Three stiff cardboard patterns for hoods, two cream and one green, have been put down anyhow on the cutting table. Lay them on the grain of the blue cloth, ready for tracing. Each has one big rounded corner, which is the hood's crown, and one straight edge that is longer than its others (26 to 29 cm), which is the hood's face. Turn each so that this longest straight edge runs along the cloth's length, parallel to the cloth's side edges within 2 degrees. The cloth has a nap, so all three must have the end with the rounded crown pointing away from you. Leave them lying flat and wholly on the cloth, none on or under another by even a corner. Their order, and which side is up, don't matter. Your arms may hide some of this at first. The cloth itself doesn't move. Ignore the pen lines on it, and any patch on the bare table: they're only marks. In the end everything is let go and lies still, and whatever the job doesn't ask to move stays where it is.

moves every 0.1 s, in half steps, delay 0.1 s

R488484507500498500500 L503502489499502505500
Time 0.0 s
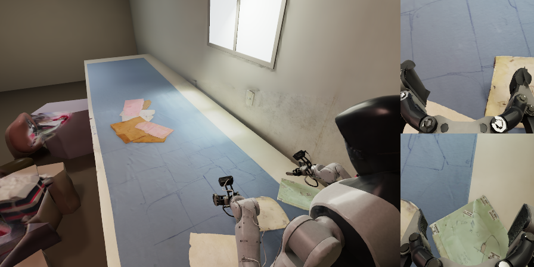C533 R638724489454555569583498556121e706722387 L531724437476559577596501529120e544708312

R478468513500496500500 L506506478498504513500
R457464525501492502500 L511510471496506516489
R446468534500488500500 L514514464494508517489
R441472535500488500500 L513512467496508516493
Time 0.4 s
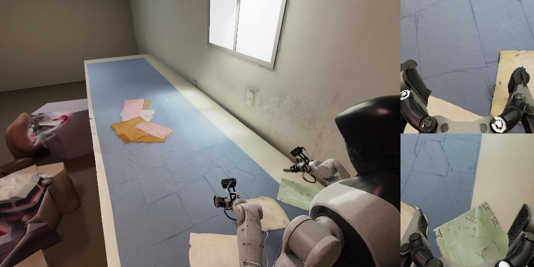C533 R631719494450556566580498561121e702722396 L532725432472557577596512525111e543705306

R441472537503490501500 L514516464494506517491
R438478537500488500500 L515516463494506517492
R438480537500488500500 L517516462494508517495
R461486525500494500500 L511510475495506512500
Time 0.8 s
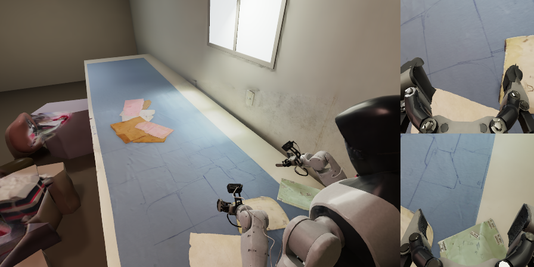C533 R621715500446556563575498566121e696720406 L533727425469556577595524521103e542701300

R460488526500494500500e486482543 L511512475494504510491
R449490535501490497500e480476553 L511512468496504516491
R445486544502490496500 L517518462494506517495
R465488528501494497500 L514514476494506510500
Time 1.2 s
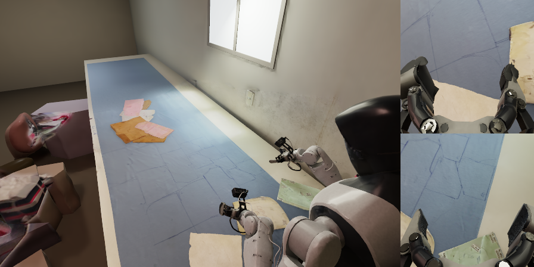C533 R611712506443556560571497570121e691716416 L535729420465555576592535518095e542697295

R469494534502494492493 L514514476494506510492
R466504553504494484493 L513514467494506517492
R464500561505494481495 L517522462491506517495
R477504563505496474492 L521526453489508520491
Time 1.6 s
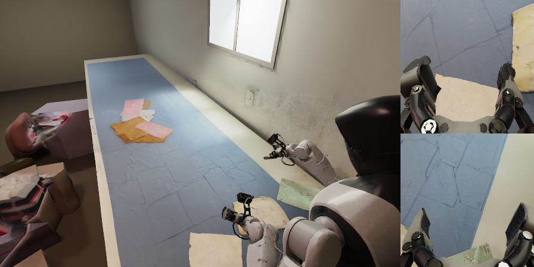C533 R604712515445559559568490573115e685711425 L537732414462553575588546513088e541693290

R488510570506498466493 L523530445487508526491
R494508541503498477500 L518524464492506514495
R505508532501500478492 L518526464491506512491
R514520540500500468492 L516526453488506523492
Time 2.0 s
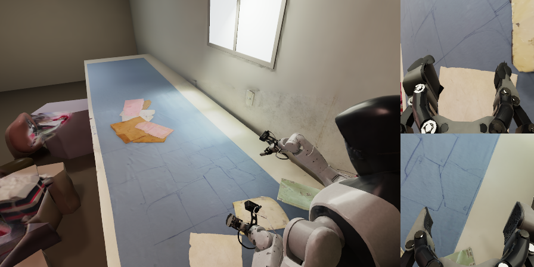C533 R603715526458568560563474574105e678700435 L540736405456551574579561505076e541688286

R524520541498500462487 L524540439483508526487
R531516533497502463491 L524542439485508525491
R540518516492502463487 L523544437484508524487
R544520504489502465491 L523544437482506525492
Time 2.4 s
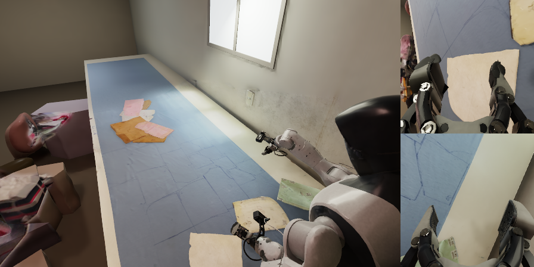C533 R609719532475578558555462574091e675693440 L543741395451549572567574496063e542686282

R551518488485502467486 L521544437482506525488
R557518475482502466490 L521546437481506523491
R552518462478502471484e550444542 L518546436481506523487
R544516456478502478489e584396564 L517542441482506520491
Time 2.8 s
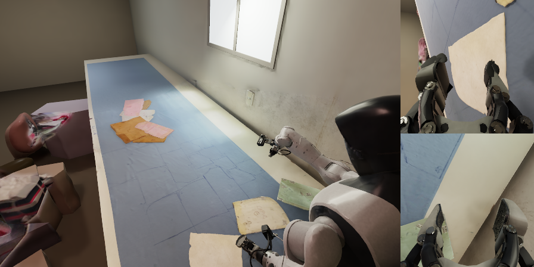C533 R618724528495588548547460579074e674687444 L547749383445547569551584484048e545684279

R557508478486504476494e566408549 L511532459488504514495
R553506480488504479489e542424531 L508524467490502511492
R534502475487502487489 L505520469492502510493
R525500479491500489493 L506520471492502510495
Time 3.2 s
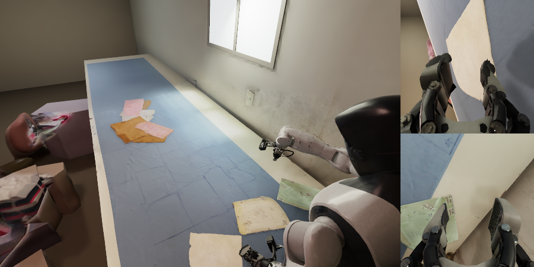C533 R625727520506594535544466583059e684672452 L548754375442546567541588475037e548684277

R518500483491500493500 L505516476493502509500
R514500485492500495500 L505514481494500506500
R510498494 L503508489
R506500494498500497495 L504508491497500502500
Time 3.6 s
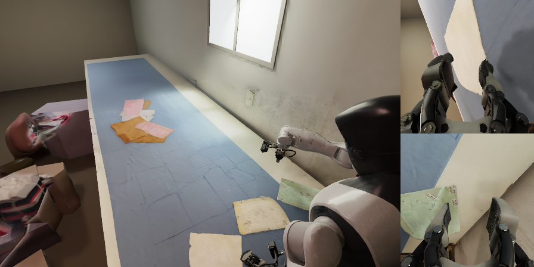C533 R628727516509595529542470585055e686666453 L549757371440546565536589471034e550684276

R503502489495500499495e500472504 L502508487496502505500
R504502486494500497500e500470504 L503510485496502505500
R510496494495500496500 L503510485496500505500
R507500491 L504510486496500505500
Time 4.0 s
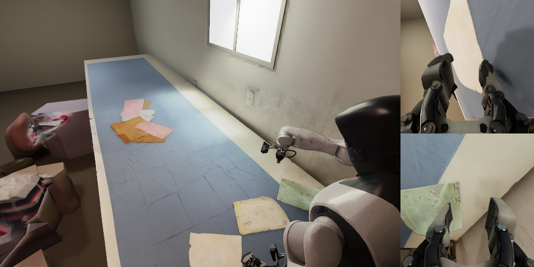C533 R629728513511596525542473587051e686662454 L549758369439545565533589469034e551684276

R503500494497500499500 L504508491
R502500496e499480503 L501504495
Re498480501
R506496506
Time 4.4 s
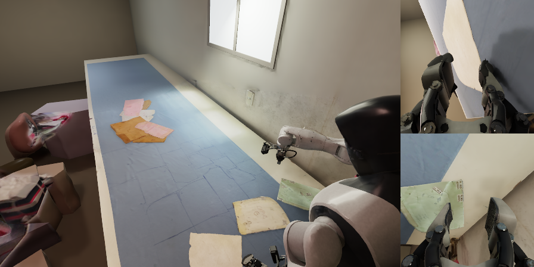C533 R629728512511597523541474587051e686660454 L550759368438545564532589468034e551684276

hold
hold
hold
hold
